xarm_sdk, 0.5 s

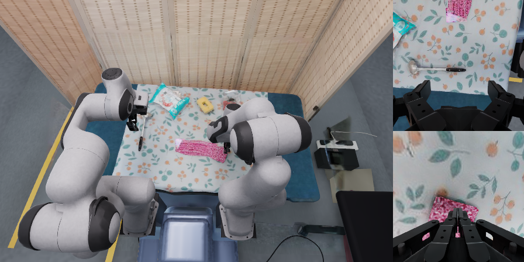R 302 -196 52, -27 1 -96, -96 2 27, 1. L 330 249 315, 2 -2 -100, -100 -1 -2, 85. Camera -179 -42 1205, 46 1 -89, 3 -100 0
right.set_servo_cartesian([302.5, -196.4, 52.1, 164.4, 0.0, -91.2])
right.set_gripper_position(14)
left.set_servo_cartesian([329.7, 249.2, 315.2, -179.1, -1.4, -89.2])
left.set_gripper_position(849)

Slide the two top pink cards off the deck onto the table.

right.set_servo_cartesian([298.3, -195.0, 34.0, 164.3, 0.0, -91.1])
right.set_gripper_position(0)
